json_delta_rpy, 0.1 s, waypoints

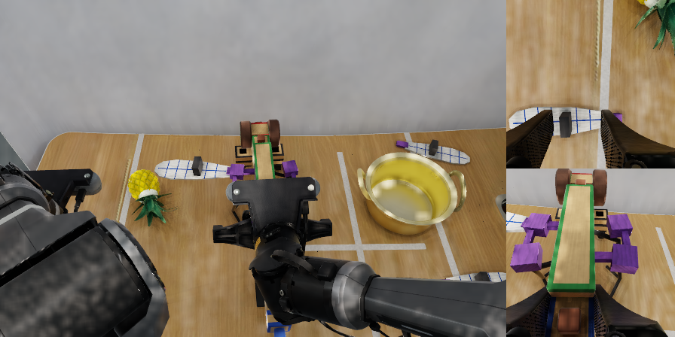R 270 21 119, 77 6 -64, 7 -100 0, 31. L 225 325 86, 21 1 -98, 5 -100 0, 41. Camera -51 43 661, 60 0 -80, 0 -100 0

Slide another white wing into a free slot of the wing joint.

{"right": {"position": {"x": 0.1, "y": 0.7, "z": -0.4}, "rotation": {"roll": 0.2, "pitch": 0.2, "yaw": -0.5}, "grip": 0.19}, "left": {"position": {"x": -32.7, "y": 17.6, "z": -19.7}, "rotation": {"roll": -0.5, "pitch": 0.2, "yaw": 2.4}, "grip": 0.42}}
